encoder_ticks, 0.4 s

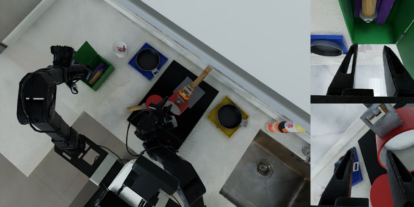R joints 66 133 -81 -53 -70 49, 369 70 170, 94 -8 -34, -30 -66 -69, 39. L joints 38 91 -44 1 -28 -149, 308 469 115, 50 -3 -87, 7 100 1, 30. Camera 235 47 900, 14 9 -99, 56 -83 0
2799,3564,1127,1444,1250,2607,39,2479,3084,1551,2065,1725,354,30

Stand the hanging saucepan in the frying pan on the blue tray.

2809,3527,1171,1468,1255,2613,40,2464,3077,1552,2076,1741,375,29
